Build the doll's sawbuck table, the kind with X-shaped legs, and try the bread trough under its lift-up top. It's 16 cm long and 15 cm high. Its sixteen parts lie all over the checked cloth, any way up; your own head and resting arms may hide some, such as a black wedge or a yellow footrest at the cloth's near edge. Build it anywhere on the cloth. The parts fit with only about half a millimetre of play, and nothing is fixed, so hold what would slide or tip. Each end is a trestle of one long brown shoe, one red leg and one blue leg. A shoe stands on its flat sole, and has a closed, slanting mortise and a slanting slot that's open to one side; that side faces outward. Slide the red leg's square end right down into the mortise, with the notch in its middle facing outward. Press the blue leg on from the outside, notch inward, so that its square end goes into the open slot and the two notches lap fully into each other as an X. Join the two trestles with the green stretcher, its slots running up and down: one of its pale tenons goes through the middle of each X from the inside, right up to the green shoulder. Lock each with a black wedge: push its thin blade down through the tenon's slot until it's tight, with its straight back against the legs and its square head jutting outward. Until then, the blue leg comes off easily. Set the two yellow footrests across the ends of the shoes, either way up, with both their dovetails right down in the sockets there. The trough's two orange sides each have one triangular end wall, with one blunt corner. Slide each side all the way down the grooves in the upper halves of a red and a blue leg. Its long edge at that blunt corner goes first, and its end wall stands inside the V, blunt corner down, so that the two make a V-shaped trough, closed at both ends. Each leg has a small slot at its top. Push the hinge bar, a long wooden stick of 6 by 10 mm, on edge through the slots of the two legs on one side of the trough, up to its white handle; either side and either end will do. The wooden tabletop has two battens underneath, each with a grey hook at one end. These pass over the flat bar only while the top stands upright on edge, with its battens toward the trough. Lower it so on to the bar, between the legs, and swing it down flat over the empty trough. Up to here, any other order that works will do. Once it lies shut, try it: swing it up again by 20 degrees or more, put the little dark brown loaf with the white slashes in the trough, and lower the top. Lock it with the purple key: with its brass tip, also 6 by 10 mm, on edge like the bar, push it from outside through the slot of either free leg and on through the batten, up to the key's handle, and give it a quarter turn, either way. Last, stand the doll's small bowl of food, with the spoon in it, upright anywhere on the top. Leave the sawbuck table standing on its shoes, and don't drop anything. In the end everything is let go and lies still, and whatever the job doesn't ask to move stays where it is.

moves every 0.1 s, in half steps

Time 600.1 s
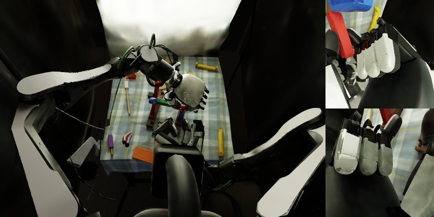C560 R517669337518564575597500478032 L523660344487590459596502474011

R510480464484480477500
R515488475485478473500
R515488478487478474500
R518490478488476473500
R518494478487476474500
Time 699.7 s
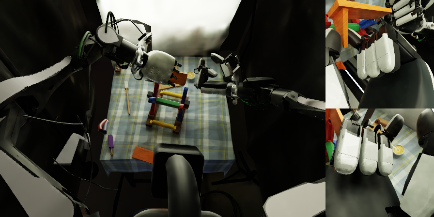C560 R545639386496515599588453510023 L501646365497599490597501475006

R508512514504504499500
R507510516504504499500
R507512516503504500500
R504508510
R503508503
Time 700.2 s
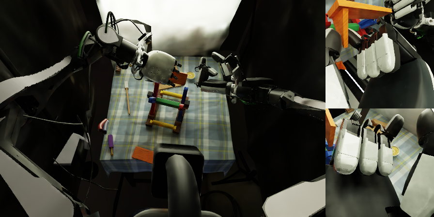C560 R547641389499512599588453506023 L501646365497599490597501475006

R501504501
hold
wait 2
R501498475
R500492448
R496490446507498499500
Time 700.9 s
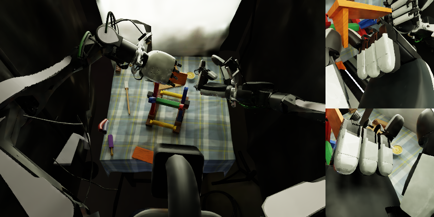C560 R545640383498509600588453506023 L501646365497599490597501475006

R500490465516500496500
R502494476516502496500
R501496477514502495500
R494496479516500496500
R491496481516500499500
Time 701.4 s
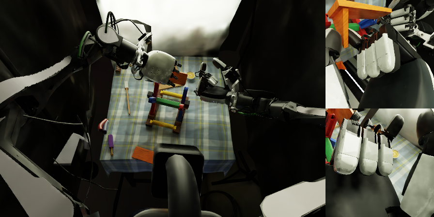C560 R546637378499492600586450497023 L501646365497599490597501475006

R492498483514500498500
R492496483514500498500
R491492478524500497500
R492488477533500497500
R492490477533500497500
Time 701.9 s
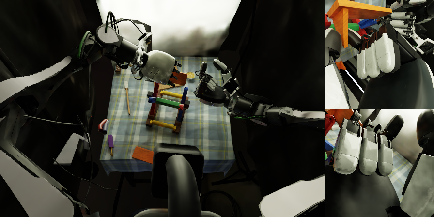C560 R544633373499468595584449483023 L501646365497599490597501475006

R492490477533500494500
R492490480534500495500
R492490480534500495500
R491490481534500495500
R491488481534500495500
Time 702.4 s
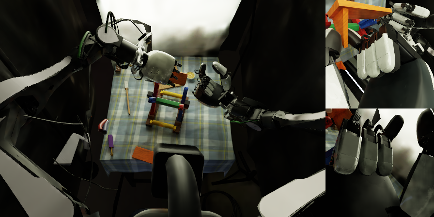C560 R542629368497439579581452467023 L501646365497599490597501475006

R491486481537500496500
R491486481537500496500
R491484481535500497500
R491480481537500496500
R492478480537500496500
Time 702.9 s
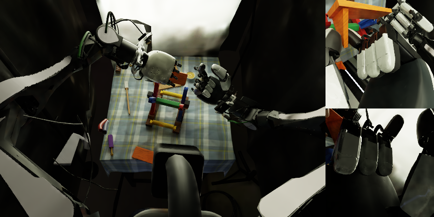C560 R540624362493417555579461452023 L501646365497599490597501475006

R492478480537500496500
R491478478537500496500
R489476477534500495500
R492480483523500498500
R495482486516500499500
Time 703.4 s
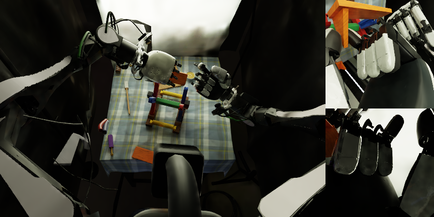C560 R539619358490406531577472442023 L501646365497599490597501475006

R497490491508500500500
R500496497
hold
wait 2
L500504497
L503508494500498497497
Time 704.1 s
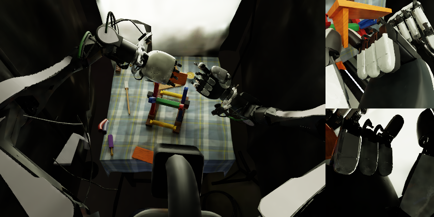C560 R538618357490405529577474442023 L502646365497600491597500475006

L502506496
L499504496
L496502501
hold
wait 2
L493502504
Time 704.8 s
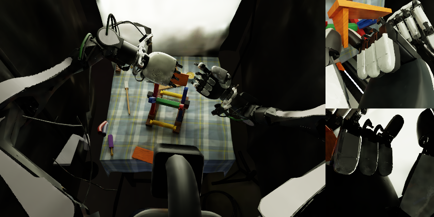C560 R538618357490405529577474442023 L503646364498600491597499475006

L489502505
L490502504
L494502503
L496502501
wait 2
L499504496
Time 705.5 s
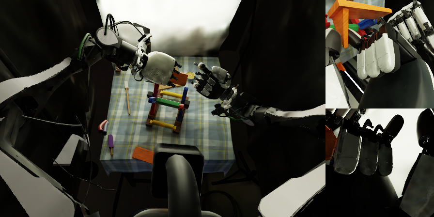C560 R538618357490405529577474442023 L502647365499600491597499475005

L502508490
L500506492499498501497
L500506492
L499508493
L497512491
